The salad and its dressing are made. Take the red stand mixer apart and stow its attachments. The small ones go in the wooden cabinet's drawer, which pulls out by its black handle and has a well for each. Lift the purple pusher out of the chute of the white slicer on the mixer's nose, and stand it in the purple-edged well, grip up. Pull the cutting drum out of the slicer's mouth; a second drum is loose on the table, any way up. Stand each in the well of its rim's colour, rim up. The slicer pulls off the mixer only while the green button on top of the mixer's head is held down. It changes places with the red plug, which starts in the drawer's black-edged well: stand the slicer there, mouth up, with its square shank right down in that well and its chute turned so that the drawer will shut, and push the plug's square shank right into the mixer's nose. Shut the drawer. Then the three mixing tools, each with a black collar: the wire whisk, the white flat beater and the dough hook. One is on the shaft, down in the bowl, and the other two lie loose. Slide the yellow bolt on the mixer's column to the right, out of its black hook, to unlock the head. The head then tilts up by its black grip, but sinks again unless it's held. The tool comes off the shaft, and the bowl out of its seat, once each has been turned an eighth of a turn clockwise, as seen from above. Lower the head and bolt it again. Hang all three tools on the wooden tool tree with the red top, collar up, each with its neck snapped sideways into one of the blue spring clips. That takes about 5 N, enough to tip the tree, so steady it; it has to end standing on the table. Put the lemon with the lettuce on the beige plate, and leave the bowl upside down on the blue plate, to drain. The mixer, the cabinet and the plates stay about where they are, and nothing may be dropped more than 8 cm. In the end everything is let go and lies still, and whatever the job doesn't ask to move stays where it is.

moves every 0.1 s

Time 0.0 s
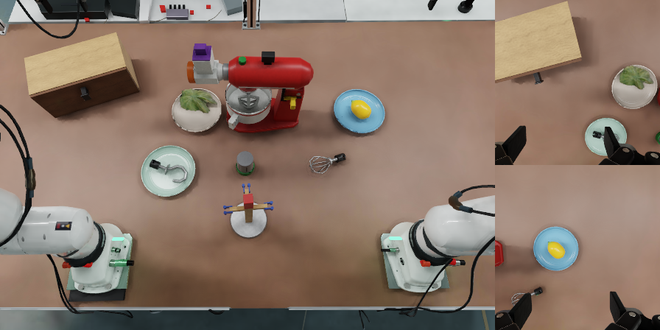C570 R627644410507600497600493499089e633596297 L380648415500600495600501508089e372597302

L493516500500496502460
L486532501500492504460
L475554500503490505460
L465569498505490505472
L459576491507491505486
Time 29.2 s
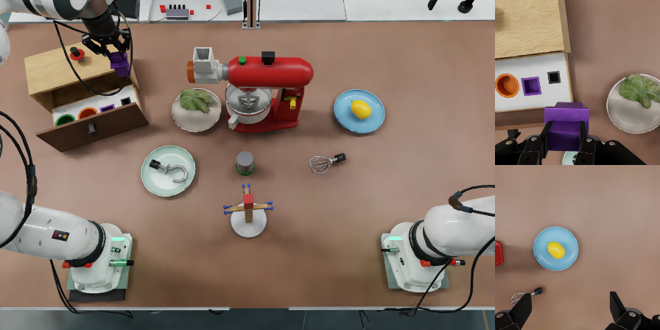C570 R627644410507600497600493499089e633596297 L392690412497600496597504522035e374596299

L426544478501496499490
L427544477502496499490
L433541476502495498490
L439539477502495498490
L454537478502495497490
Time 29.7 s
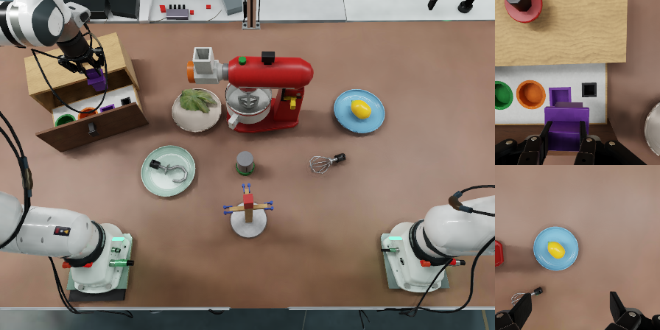C570 R627644410507600497600493499089e633596297 L366706410497600497595504530035e370596299

L467537480503495497490
L482540483502497497490
L492544485501498497490
L498544487500499497490
L500543488500500497490
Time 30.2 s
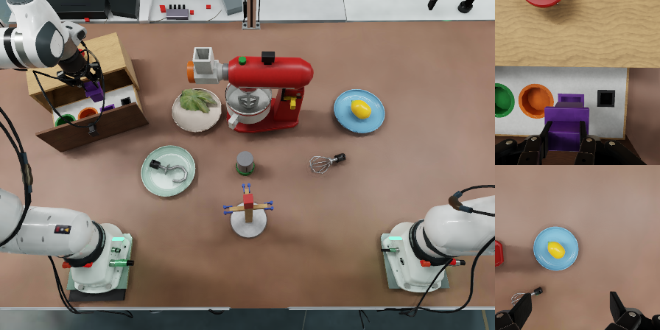C570 R627644410507600497600493499089e633596297 L359720408497600499594503534035e369597302

L500537489500499496490
L500532489500499496490
L500527489500499496490
L500524489501499496490
L500520488501499496490
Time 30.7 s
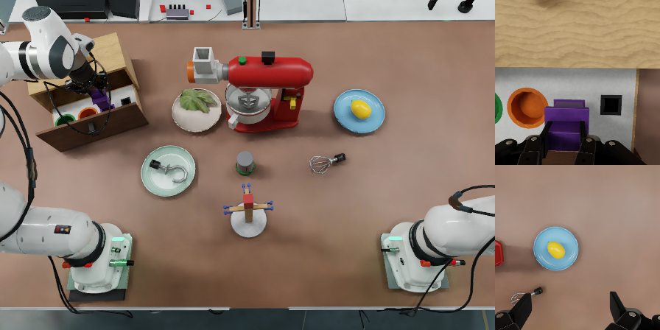C570 R627644410507600497600493499089e633596297 L359731408496600499594504533035e370599308

L500517488500499496490
L500514487500499496490
L500512488500499496490
L500512488501499496490
L500512488501499496490
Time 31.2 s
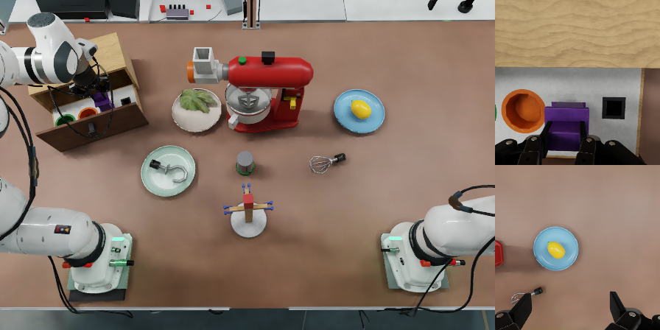C570 R627644410507600497600493499089e633596297 L359736408496600500594504533035e370600311

L500510487500499495490
L500507487500499495490
L499504488500499496490
L499503489500499496490
L499502489501499496490
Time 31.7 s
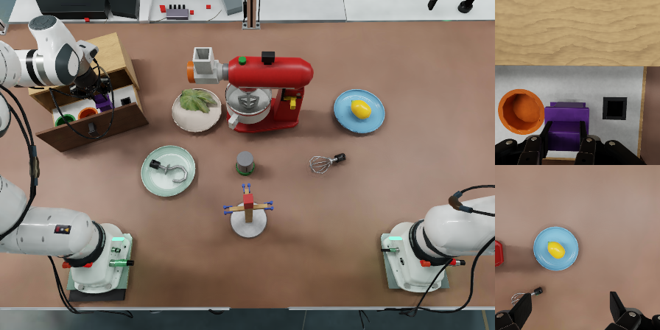C570 R627644410507600497600493499089e633596297 L359737407497600499594503533035e370601311

L499502489501499496490
L499502489500499497490
L500500491
L502497494
L502497494
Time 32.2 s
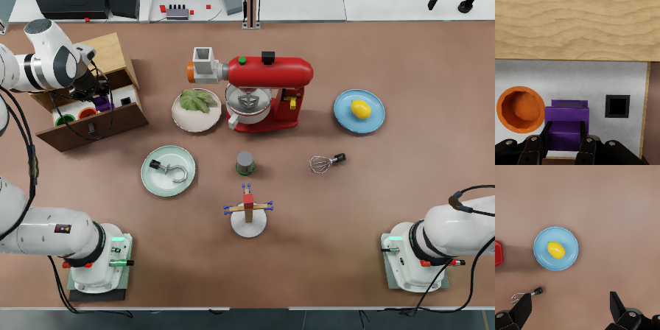C570 R627644410507600497600493499089e633596297 L359738406500600499594501534035e369601311

L502497495
L502497497
L501497499
L501497501
L500498502
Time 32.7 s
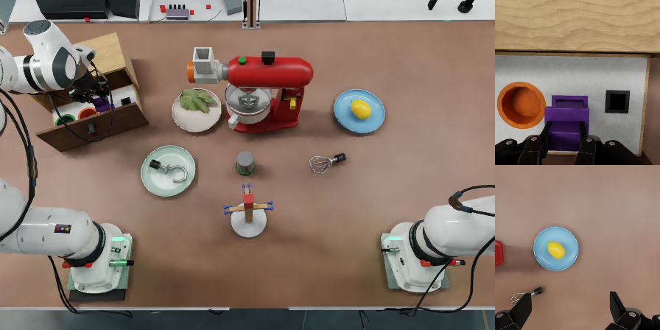C570 R627644410507600497600493499089e633596297 L359738404500600499594500534035e369600310

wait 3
L500501501501500500490
L500501502
L500501502
L500501502
L500501502
hold
hold
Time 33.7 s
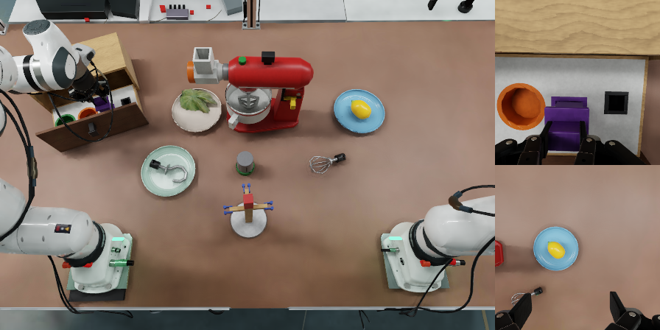C570 R627644410507600497600493499089e633596297 L359737405500600500594500534035e369600309

hold
L500502499
L500502499
hold
hold
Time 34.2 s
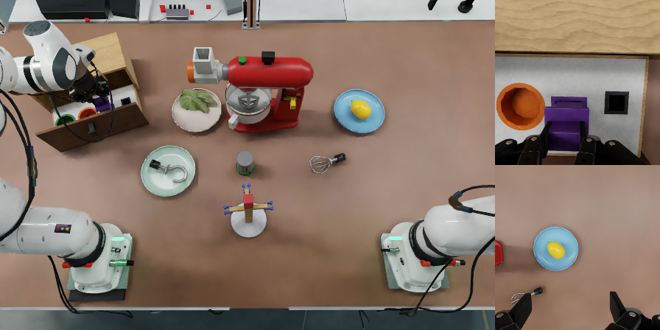C570 R627644410507600497600493499089e633596297 L359738405500600501594500534035e369600309

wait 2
L500503500501500500490
L500506498
L500508498
L500510497
L500510499
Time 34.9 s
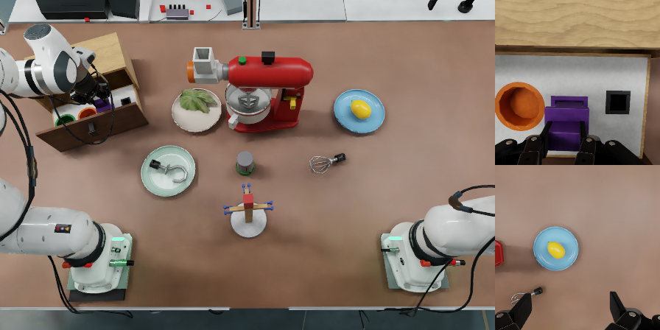C570 R627644410507600497600493499089e633596297 L359739404500600502594499534035e369600310

L500511500
L500513500
L500514500
L500515500
L500515500
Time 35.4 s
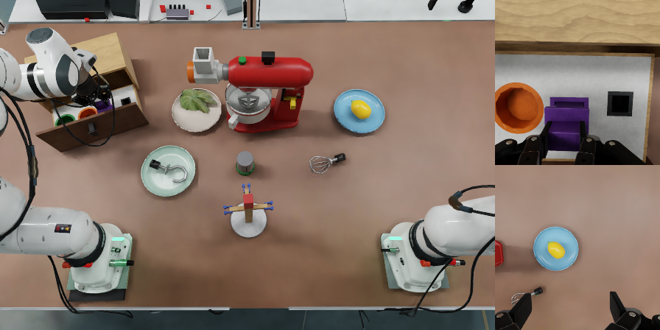C570 R627644410507600497600493499089e633596297 L359742404500600502594499534035e369600311

L500514500
L500515500
L500515500
L500514500
L500515500
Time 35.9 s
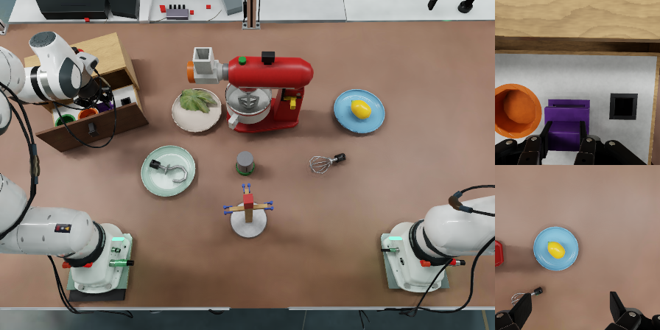C570 R627644410507600497600493499089e633596297 L359745404500600502594499534035e369601313

L501515499
L501514499
L501515499
L501518499
L501519499
L501519498
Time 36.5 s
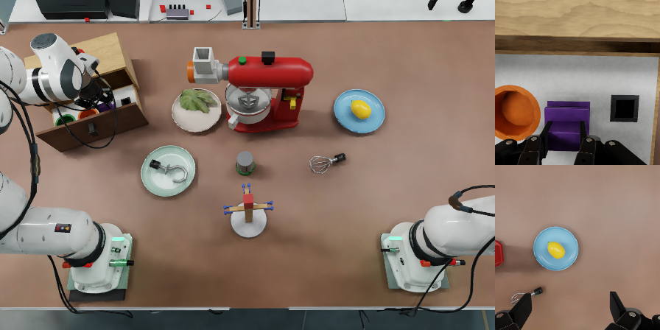C570 R627644410507600497600493499089e633596297 L359746404500600503594499534035e369602314

L501519498
L501519498
L501519498
L501519498
L501519498
L501519498
L501519498
R486508497497498498500 L501514499
R472516493494495497500 L501509500499500500490
R453527487493494496500 L501504500
R440536483493494496500 L500500501500500500490
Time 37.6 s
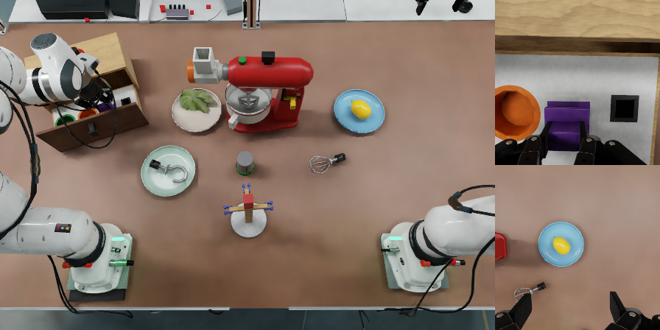C570 R618648409507599493600493504089e631597298 L359746404500600503594499534035e369602314

R435541479494495496500 L500500501500500500518
R435543477496496496500 L500500501500500500518
R436542476498497496500 L500500501500500500518
R437542475498497497500 L500500501500500500511
R438542474499497498500
